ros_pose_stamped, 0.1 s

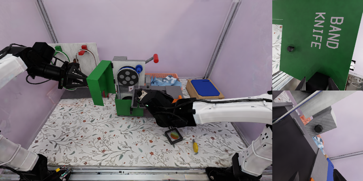R 284 -96 229, 96 -3 -27, 23 -45 86, 49. L 277 229 326, 12 -90 -43, 7 -42 90, 35. Camera -174 6 647, 77 1 -64, 0 -100 -1
right_pose: {position: {x: 0.2845, y: -0.0955, z: 0.2287}, orientation: {x: 0.684, y: 0.412, z: 0.506, w: 0.327}}
right_gripper: {position: 0.0491}
left_pose: {position: {x: 0.2770, y: 0.2294, z: 0.3256}, orientation: {x: 0.842, y: 0.062, z: 0.034, w: 0.535}}
left_gripper: {position: 0.0349}

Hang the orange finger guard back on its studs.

right_pose: {position: {x: 0.2926, y: -0.1443, z: 0.2235}, orientation: {x: 0.768, y: 0.323, z: 0.460, w: 0.306}}
right_gripper: {position: 0.0498}
left_pose: {position: {x: 0.2768, y: 0.2293, z: 0.3256}, orientation: {x: 0.842, y: 0.062, z: 0.034, w: 0.535}}
left_gripper: {position: 0.0295}
